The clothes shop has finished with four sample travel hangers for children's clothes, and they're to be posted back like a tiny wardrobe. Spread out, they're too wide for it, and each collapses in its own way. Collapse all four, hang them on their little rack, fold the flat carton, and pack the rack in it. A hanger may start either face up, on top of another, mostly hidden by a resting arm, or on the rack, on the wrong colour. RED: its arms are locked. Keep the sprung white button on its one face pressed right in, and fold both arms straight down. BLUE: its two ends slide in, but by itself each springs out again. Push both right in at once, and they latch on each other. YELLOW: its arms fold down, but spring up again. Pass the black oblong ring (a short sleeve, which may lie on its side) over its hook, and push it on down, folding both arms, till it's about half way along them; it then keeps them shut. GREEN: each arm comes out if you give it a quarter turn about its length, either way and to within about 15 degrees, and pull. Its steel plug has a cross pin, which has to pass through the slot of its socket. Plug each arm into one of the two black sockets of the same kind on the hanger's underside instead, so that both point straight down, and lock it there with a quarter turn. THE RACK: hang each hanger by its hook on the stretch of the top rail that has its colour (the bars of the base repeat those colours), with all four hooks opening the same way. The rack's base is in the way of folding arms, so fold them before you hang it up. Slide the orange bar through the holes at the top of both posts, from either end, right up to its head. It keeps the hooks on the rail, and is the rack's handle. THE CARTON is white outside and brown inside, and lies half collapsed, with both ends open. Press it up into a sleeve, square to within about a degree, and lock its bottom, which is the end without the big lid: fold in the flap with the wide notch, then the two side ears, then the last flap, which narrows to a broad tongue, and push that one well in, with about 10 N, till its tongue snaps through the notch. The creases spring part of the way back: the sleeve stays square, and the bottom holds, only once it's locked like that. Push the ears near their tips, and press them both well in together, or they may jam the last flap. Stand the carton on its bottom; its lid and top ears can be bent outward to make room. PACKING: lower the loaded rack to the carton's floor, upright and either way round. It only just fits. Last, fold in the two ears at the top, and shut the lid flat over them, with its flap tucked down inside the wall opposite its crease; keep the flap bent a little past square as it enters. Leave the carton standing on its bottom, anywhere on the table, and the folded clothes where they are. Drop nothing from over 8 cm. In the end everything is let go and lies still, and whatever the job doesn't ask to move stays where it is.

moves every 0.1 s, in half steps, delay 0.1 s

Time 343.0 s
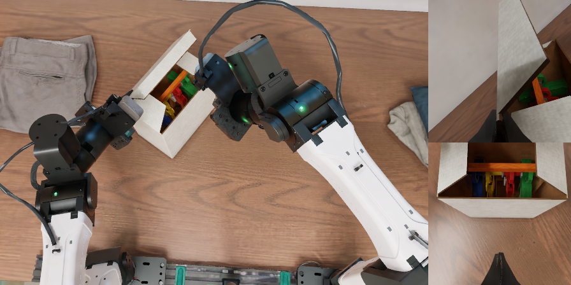C573 R496660318455582534560500580000 L457663325546524586568553449003

R486508507 L521548479551494571497
R477512512500500502500 L515550483547494569497
R465518518502500504500 L507546489538494558497
R457520521 L503540492531494548497
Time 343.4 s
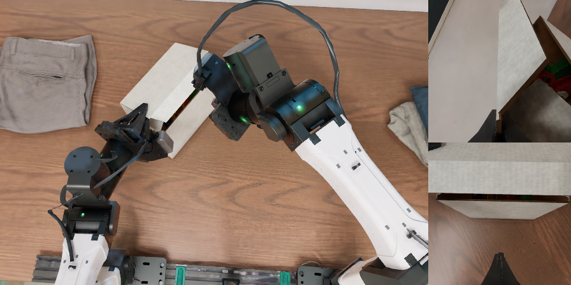C573 R495661319454582534559500580000 L462670322539513591541586470003

R471520514 L498528496516494531497
R485516509 L496518500507496518497
R493504509 L494512502501496510497
R493500509 L494510502500496506497
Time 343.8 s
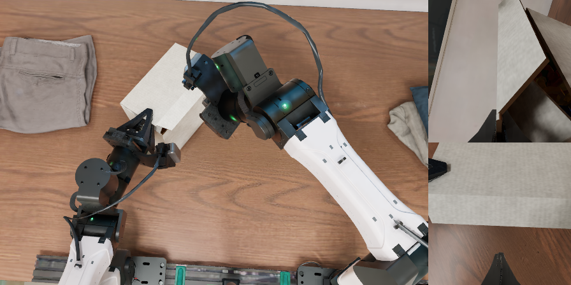C573 R491663320453582534559500581000 L463673321537509592527594479003

R493500509 L494508502500496506497
R493500509 L494508502500496504497
R494500506 L494508500
R496498506 L496506500
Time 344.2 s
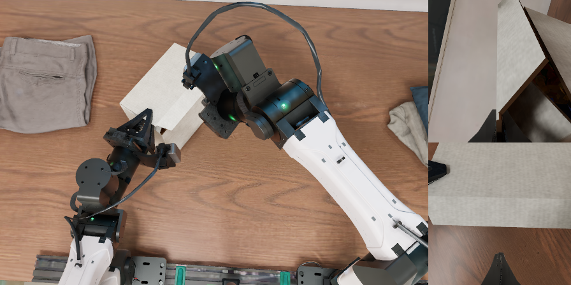C573 R491664320453582534559500581000 L463673321537510592526595480003

R498496504 L496504500
R498494502 L496504500
L496504500
L496504500
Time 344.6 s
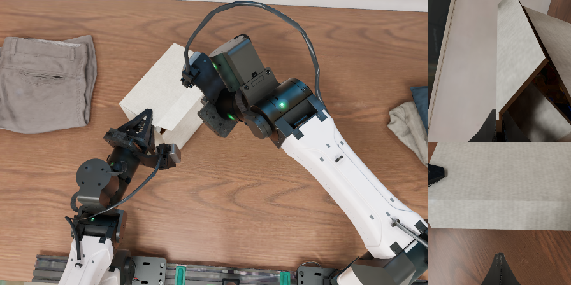C573 R490664321453581535560500580000 L463673321537509593525595480003

L498504500
L498502500
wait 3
R490512507
R483522511
R483522511
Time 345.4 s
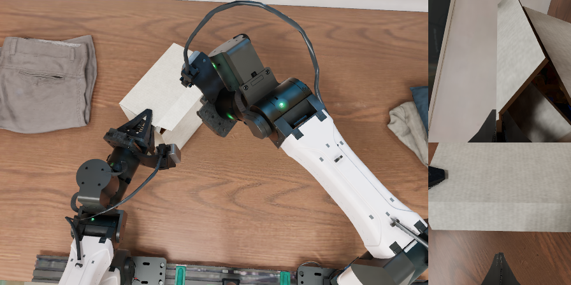C573 R489664322453581535560500580000 L463674321536509593525595481003

R487524509
R489522509500504500500
R489522509
R492526505
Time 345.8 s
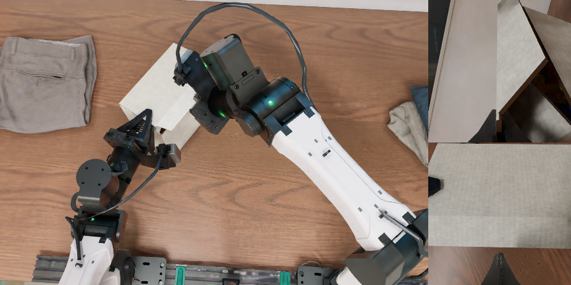C573 R486666324452580536560499580000 L463674321536509593525595481003

R498534502496502496500
R500536500496502496500
R502540498496502496500
R504544496494502494500
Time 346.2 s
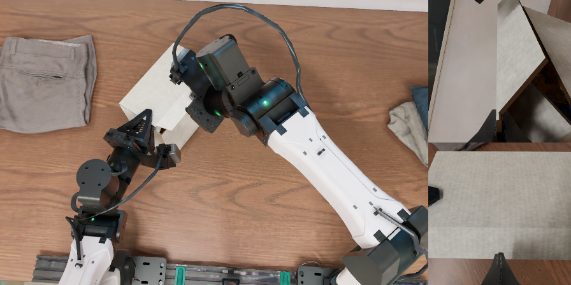C573 R484667325451579537560499580000 L463674321536509593525595481003

R506538496494502494500
R506530496494500494500
R506528494494500494500
R506526494494500496500
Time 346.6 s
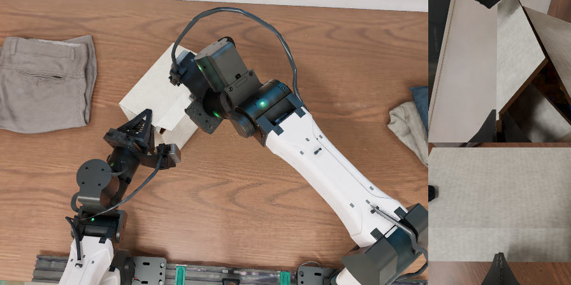C573 R484669325452579537560499580000 L463674321536509593525595481003

R506524494496500496500
R508524493496500496500
R506518496
R504508498
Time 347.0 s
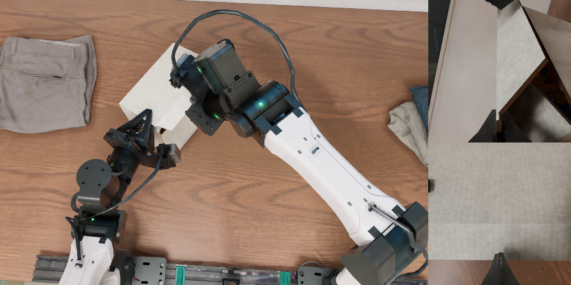C573 R485671325453581536560500580000 L463674321536509593525595481003

hold
hold
hold
hold
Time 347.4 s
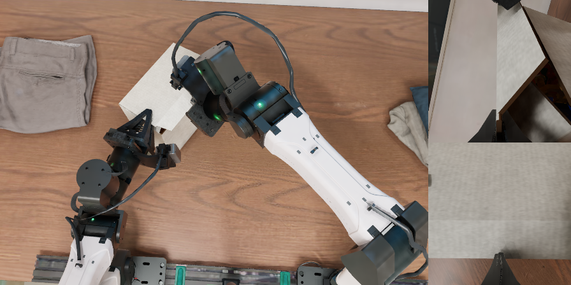C573 R485672324453581535560500580000 L463674321536509593525595481003

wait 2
R498506502
R496514504
R496518504
R494518504
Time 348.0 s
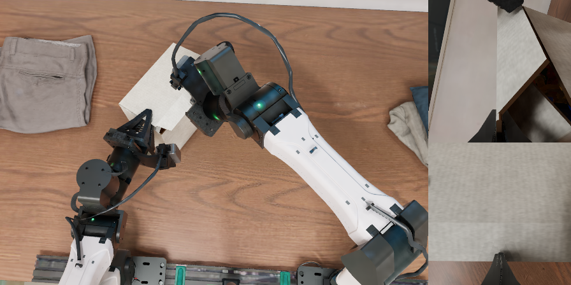C573 R484673325453581536560500580000 L463674321536509593525595481003

R492518507
R491520509
R487522509
R485524511 L504502500
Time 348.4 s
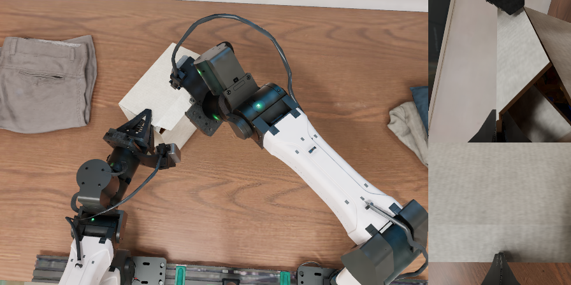C573 R484673325453580536560500580000 L463673321536509593525595481003

R483524513 L504500498
R481520513 L504502498
R479516515 L504500498
R477516516 L506500496
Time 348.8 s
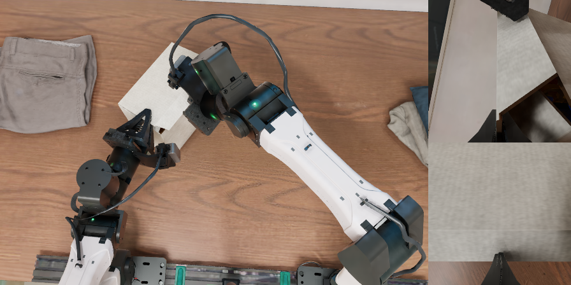C573 R483675326453580536560500580000 L462674321535510593525595481003

R477514516 L510500495
R477512516 L512500495
R479512515 L514500493500506500498
R483510511 L516500493500508500497
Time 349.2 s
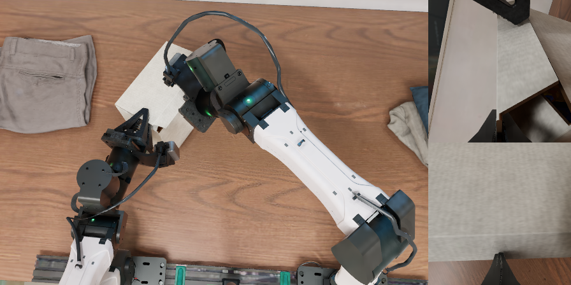C573 R481675328452580536560500580000 L461674321531510595526595482003

R487510509 L518500493500510500497
R489510509 L518500493500510500497
R489510509 L518502493500510500497
R489510509 L518500493500510500497
